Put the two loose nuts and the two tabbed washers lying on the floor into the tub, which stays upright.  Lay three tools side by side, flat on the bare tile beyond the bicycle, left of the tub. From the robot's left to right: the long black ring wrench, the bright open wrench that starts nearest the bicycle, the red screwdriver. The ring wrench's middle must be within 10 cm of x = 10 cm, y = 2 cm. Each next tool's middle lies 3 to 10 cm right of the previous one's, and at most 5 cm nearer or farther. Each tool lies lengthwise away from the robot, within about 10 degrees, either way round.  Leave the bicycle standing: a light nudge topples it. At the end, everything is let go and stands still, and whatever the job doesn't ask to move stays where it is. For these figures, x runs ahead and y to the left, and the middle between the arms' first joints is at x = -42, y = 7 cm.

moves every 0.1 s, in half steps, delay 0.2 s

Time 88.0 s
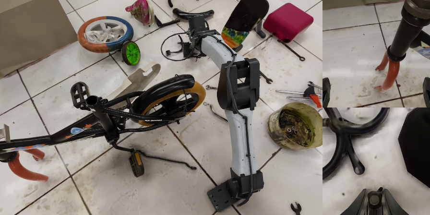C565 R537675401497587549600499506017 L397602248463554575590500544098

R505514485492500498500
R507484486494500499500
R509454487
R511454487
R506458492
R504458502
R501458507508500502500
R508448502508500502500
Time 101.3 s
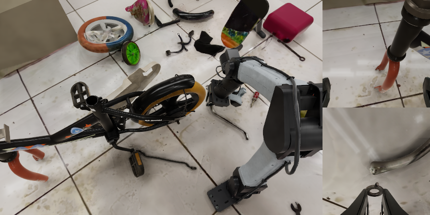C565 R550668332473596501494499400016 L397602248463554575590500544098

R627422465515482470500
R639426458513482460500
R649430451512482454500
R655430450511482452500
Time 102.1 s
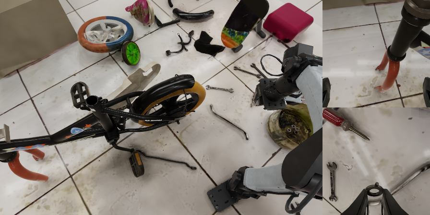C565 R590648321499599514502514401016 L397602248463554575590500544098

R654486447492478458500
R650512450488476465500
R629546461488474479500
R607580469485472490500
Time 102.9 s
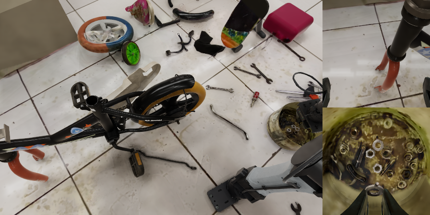C565 R626657303516599503518500402016 L397602248463554575590500544098

R517548506504488497500
R516536508504492497500
R516520508504496496500
R516510508504498496500
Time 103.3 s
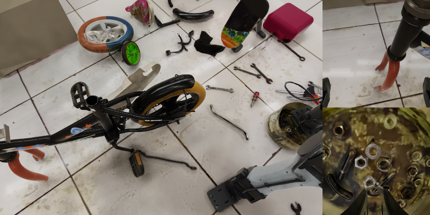C565 R627668302513599501527497404016 L397602248463554575590500544098

R513506506504498496500
R510504503
R508504502
R508504502
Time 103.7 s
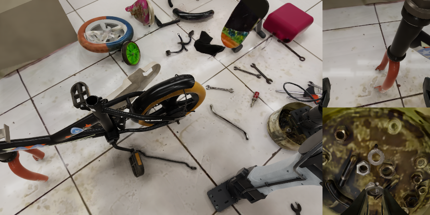C565 R628669303514599502528498404016 L397602248463554575590500544098

R508502502
R506502501
hold
hold
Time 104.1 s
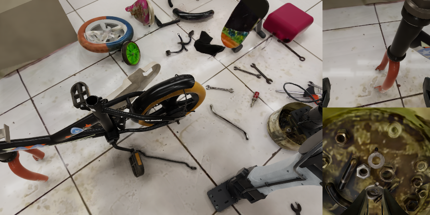C565 R629669303515599503528499404017 L397602248463554575590500544098

hold
hold
R498500499499500502516
R500500500499500502516
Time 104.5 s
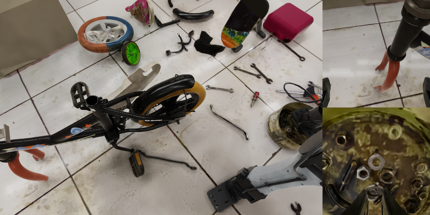C565 R629670303515599504529499404017 L397602248463554575590500544098

R500500500499500502510
hold
hold
R502496501
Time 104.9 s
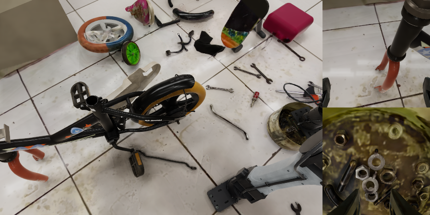C565 R629670303515599503529499404032 L397602248463554575590500544098

R504496502
R504496502
R503484504
R503472504
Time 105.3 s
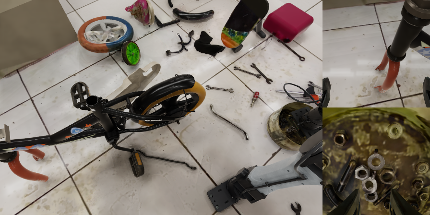C565 R629670303515599503529499404032 L397602248463554575590500544098

R503450504503498495500
R499432502504494491500
R490410502508482479500
R485390504512472470500
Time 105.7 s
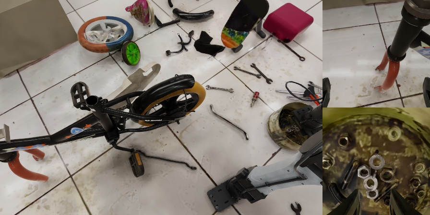C565 R630667303514599503529499404032 L397602248463554575590500544098

R460384500512456463500
R436394495508446462500
R401426484498434468500
R385448479493430474500
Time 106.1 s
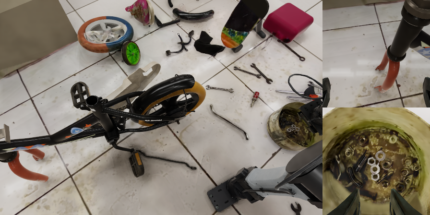C565 R627651303527595513542501409032 L397602248463554575590500544098

R374474475488426479500
R371490472486424484500
R370506469484422488500
R375514469485424490500
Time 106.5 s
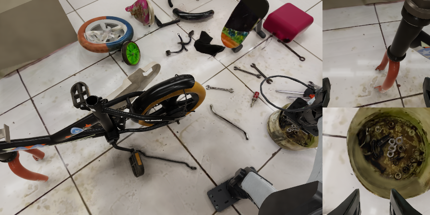C565 R608641302532591525572494430032 L397602248463554575590500544098

R377522468486424493500
R380524467487424494500
R384526464490426497500
R385526465492426498500
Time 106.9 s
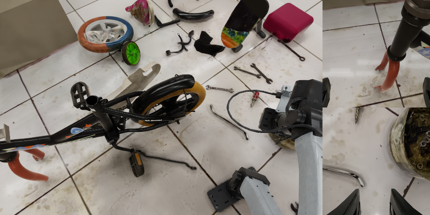C565 R587642298524591533594487467032 L397602248463554575590500544098

R388526464493426501500
R390526465494426504500
R393528464496428507500
R394528463496430507500
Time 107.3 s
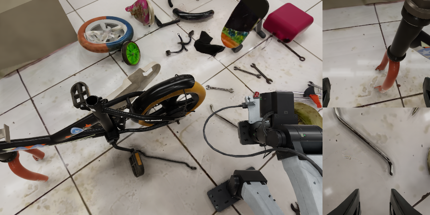C565 R569645294510593537598486510032 L397602248463554575590500544098

R392526462498430508500
R392524462499430511500
R392524462501432512500
R388524464503432513500
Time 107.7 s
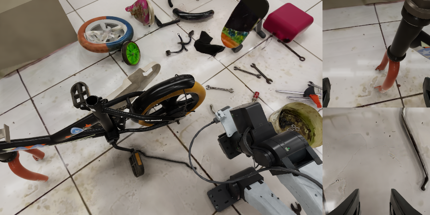C565 R551648288492593535585488551032 L397602248463554575590500544098

R378526466503432513500
R373528468501432512500
R367532472500436509500
R365534475500440509500
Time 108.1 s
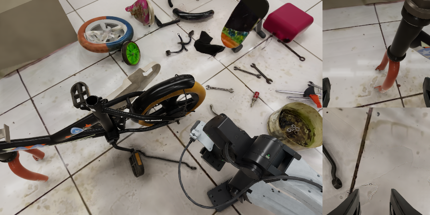C565 R534652280478594526559492581032 L397602248463554575590500544098

R370534482497450510500
R377528490496458513500
R395520499496470516500
R407518503497476519500
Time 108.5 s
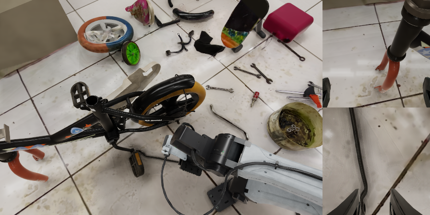C565 R516662275477597511529496596032 L397602248463554575590500544098

R432516502500484518500
R451516500501490516500
R465504498502492514500
R477500497501494512500
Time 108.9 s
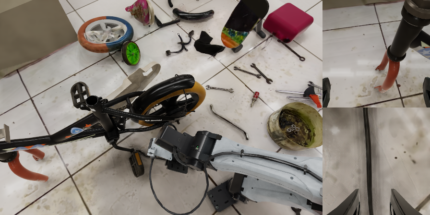C565 R508666276474596507521499598032 L397602248463554575590500544098

R487502494501496507500
R490502493499496506500
R493504492
R496504491
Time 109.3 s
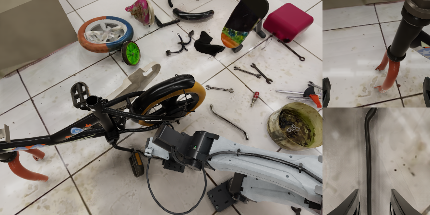C565 R505666277470595507520499598032 L397602248463554575590500544098

R497504492
R498502495
R496498498
R498496499
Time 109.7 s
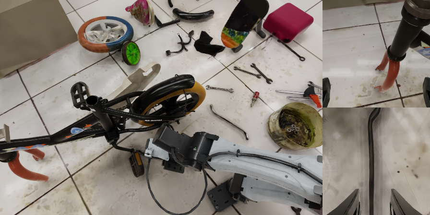C565 R505667276469595506519500598032 L397602248463554575590500544098

hold
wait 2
R496504500
R489510499
R485518499
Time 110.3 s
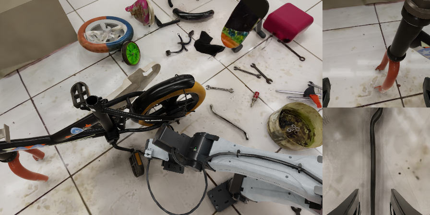C565 R504667275468595506518500598032 L397602248463554575590500544098

R482526500501504498500
R488532501499506497500
R491532504499506497500
R495528506501506498500
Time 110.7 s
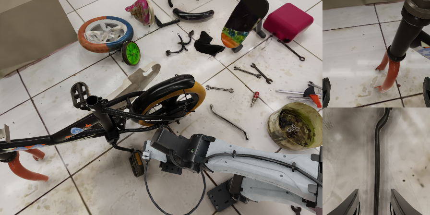C565 R502669274467594505517500599032 L397602248463554575590500544098

R496524507501506498500
R499524506501506498500
R501526507502506496500
R504526504500506496500
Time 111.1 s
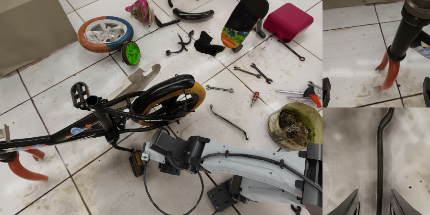C565 R501673274467594505517501599032 L397602248463554575590500544098

R507522504501504494500
R506516505501504494500
R504512506500504496500
R504510506500504496500
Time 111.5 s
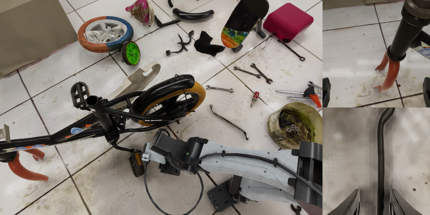C565 R502675274468595505517501598032 L397602248463554575590500544098

R504510506500504496500
R504510504500504496500
R504512504500504496500
R504510504500504496500
R504510504500504496500
R504510504500504496468
R504510504500504496468
R506510501498502495488
R507510499498502495493
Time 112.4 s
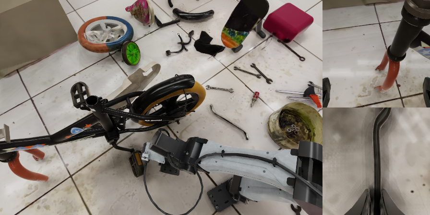C565 R501675275467594506518500598007 L397602248463554575590500544098

R507510499498502495493
R507510499498502495493
R507510499498502495493
R507510499498502495493
R518504495500502496493
R528498494501502498493
R560482496504500497493
R590464498506496496493
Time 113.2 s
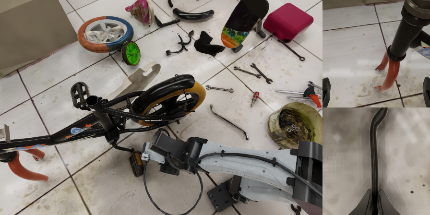C565 R501675275467594506518500598007 L397602248463554575590500544098

R573466501504494496493
R539474502504494497493
R515492496500494496493
R509496496
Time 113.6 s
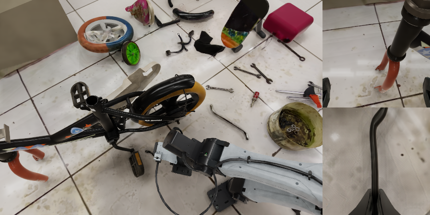C565 R511671274467594508518498598007 L397602248463554575590500544098

R525478508505490498493
R545462518513484497493
R583442535518480491493
R608430543521476484493
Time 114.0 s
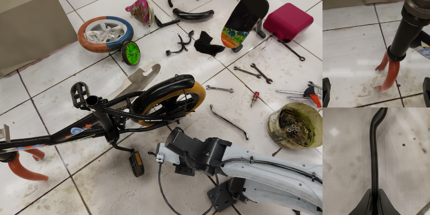C565 R514671275470595508516497599007 L397602248463554575590500544098

R628434544514484471493
R631440538506492465493
R633454528493506461493
R632464523485518459493
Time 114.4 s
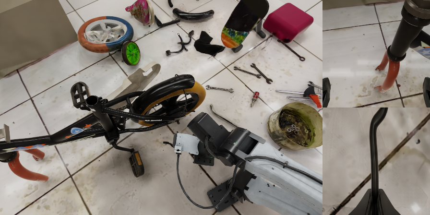C565 R530661283476596516514487598007 L397602248463554575590500544098

R630470522477532462493
R626470525473544464493
R616468540477554475493
R604466552481560484493
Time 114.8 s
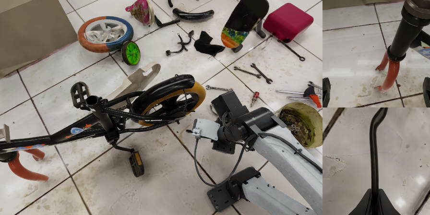C565 R553656291499600509533492594007 L397602248463554575590500544098

R575470582490562502493
R552472606498562517493
R507482633505552531493
R472488651510542543493
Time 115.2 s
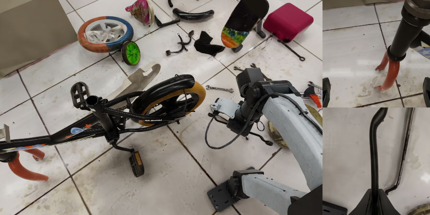C565 R566654302504600500559498581007 L397602248463554575590500544098

R439496659513528545493
R422498658513518545493
R408502653513512540493
R393504648513506538493
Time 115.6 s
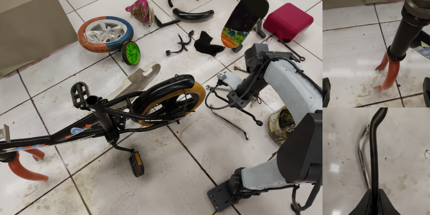C565 R565655325488599502574507567007 L397602248463554575590500544098

R380512633513504531493
R374516618512504526493
R376518592511506519493
R382518575511506514493
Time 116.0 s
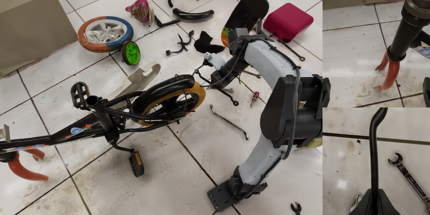C565 R550660348474596508573514566007 L397602248463554575590500544098

R403520555512508508493
R420522543513510506493
R449522535511510505493
R471524528510508503493
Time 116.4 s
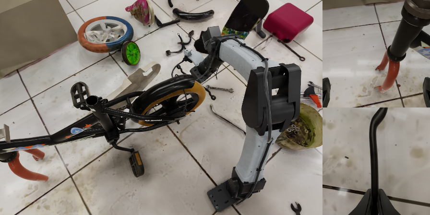C565 R531667357470595511572516567007 L397602248463554575590500544098

R489528517504508502493
R496532507
R497530505
R497526505
